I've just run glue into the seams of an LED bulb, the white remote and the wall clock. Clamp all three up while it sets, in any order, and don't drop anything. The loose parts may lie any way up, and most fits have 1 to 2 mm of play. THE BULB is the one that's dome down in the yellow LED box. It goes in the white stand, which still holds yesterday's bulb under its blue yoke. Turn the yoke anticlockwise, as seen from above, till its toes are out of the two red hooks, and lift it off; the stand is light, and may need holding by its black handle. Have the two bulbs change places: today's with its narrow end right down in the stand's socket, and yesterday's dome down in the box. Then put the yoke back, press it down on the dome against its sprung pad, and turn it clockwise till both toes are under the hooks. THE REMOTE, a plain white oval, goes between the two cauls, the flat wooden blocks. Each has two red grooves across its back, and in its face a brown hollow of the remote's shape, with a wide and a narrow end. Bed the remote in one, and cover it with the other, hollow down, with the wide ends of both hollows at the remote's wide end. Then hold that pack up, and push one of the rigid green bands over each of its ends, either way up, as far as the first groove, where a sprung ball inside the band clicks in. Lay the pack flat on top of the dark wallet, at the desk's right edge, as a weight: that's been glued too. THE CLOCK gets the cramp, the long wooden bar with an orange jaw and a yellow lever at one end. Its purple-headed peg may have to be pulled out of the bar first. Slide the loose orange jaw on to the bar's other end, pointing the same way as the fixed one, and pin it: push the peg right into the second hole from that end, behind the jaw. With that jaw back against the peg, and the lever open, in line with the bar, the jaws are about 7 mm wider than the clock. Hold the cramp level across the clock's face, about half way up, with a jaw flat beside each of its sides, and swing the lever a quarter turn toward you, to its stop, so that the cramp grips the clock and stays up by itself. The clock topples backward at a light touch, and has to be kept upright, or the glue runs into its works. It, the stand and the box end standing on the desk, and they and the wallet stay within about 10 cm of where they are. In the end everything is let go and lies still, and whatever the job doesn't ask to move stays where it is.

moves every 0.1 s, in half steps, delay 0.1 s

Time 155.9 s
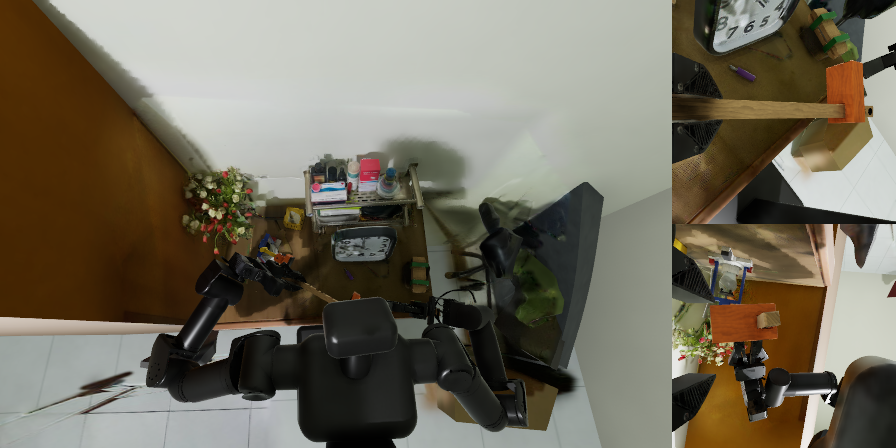C571 R535778273402496518503400492064e614752197 L463791289564577498455535418018e391747212

R546482525434516526493 L431586457527460486490
R530490528434514524493 L433576459533454484490
R514504529433512519489 L434556461533454484490
R504512528431510517493e559432548 L438540466531458484490
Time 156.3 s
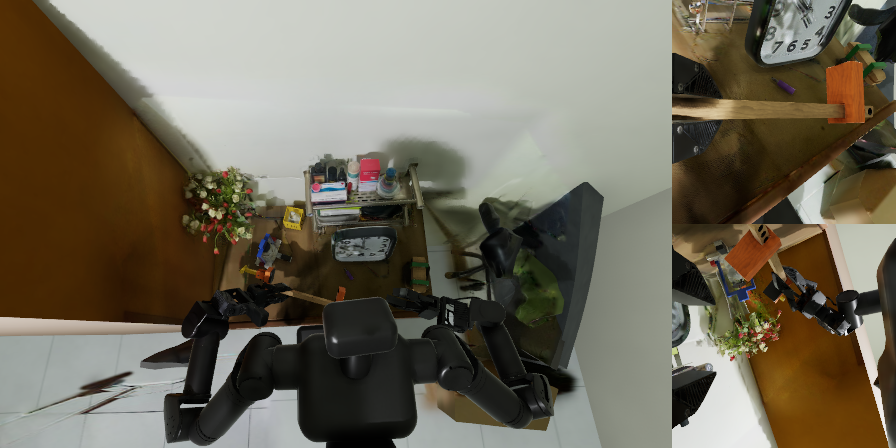C571 R542772281406489533524410536057e625741203 L450805283567566534482559421018e407751185

R490526527429512513490 L451526477523468490490
R480536527427512507493 L463520485515476493490
R469544520428514503491 L482506495510488497490
R463552520430516499493 L492502497
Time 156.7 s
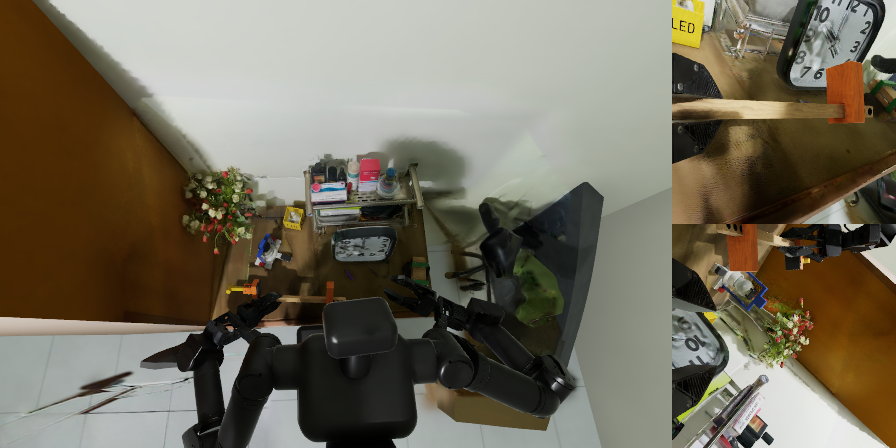C571 R540778290412503547536440572047e634730211 L443809279563557553498569428018e420753175

R457560519432520495491 L498496502e492494499
R453564519434522492494 L498498502e492494499
R447570518437528488495
R441574518441532484500e496540528
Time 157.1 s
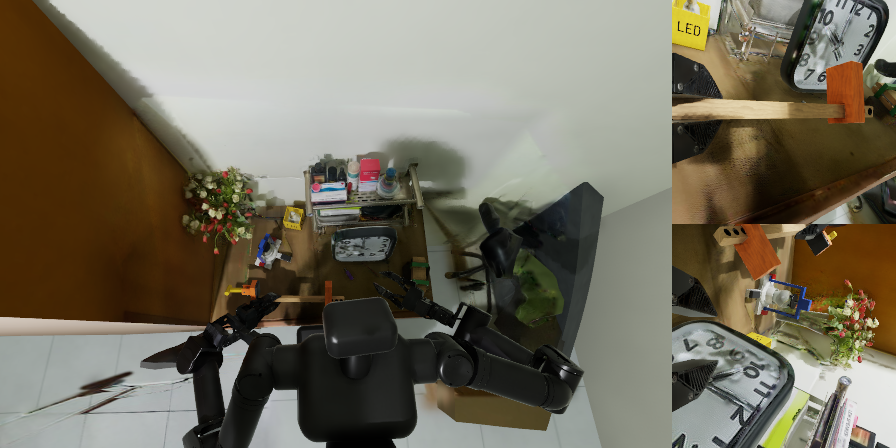C571 R533794296424535555550478583039e635728215 L443809279563556554498570429018e421753175

R435578518447534482500e464608504
R432582527453540481500
R426586531459544481500e368710493
R416588528463544481500e323714506
